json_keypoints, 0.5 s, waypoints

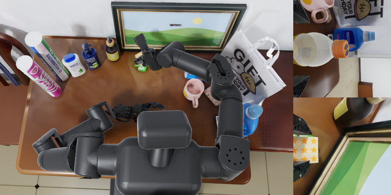R 568 89 89, 43 30 -85, 58 -82 1, 54. L 217 -51 125, -8 -96 -26, -100 9 -1, 101. Camera -47 36 1352, 29 1 -96, 4 -100 0
{"right": {"points": [515.9, 53.4, 190.9, 546.4, 119.3, 88.5, 589.1, 58.7, 89.0]}, "left": {"points": [226.8, 64.5, 157.2, 156.9, -45.7, 125.0, 277.5, -56.0, 125.9]}}

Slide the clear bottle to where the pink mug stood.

{"right": {"points": [511.3, 51.4, 195.7, 534.4, 127.1, 93.0, 590.7, 46.8, 93.3]}, "left": {"points": [226.4, 58.7, 156.4, 180.9, -53.6, 124.5, 252.8, -59.7, 124.9]}}
